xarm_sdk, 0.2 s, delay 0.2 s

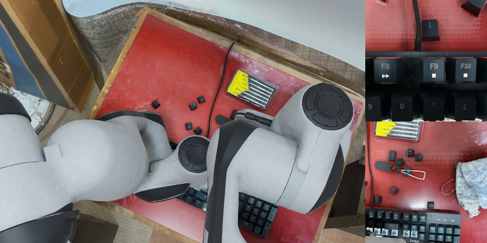R 332 -232 303, -1 2 -100, -3 -100 -2, 78. L 261 -87 59, 0 0 -100, -10 -99 0, 15. Camera 117 -108 1166, 23 8 -97, 31 -95 0
right.set_servo_cartesian([331.9, -232.0, 303.4, -179.0, 0.4, -1.5])
right.set_gripper_position(849)
left.set_servo_cartesian([260.9, -87.1, 58.6, 180.0, -0.1, -5.8])
left.set_gripper_position(158)

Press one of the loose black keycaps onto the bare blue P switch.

right.set_gripper_position(850)
left.set_servo_cartesian([259.8, -85.0, 45.9, 180.1, 0.0, -5.5])
left.set_gripper_position(126)
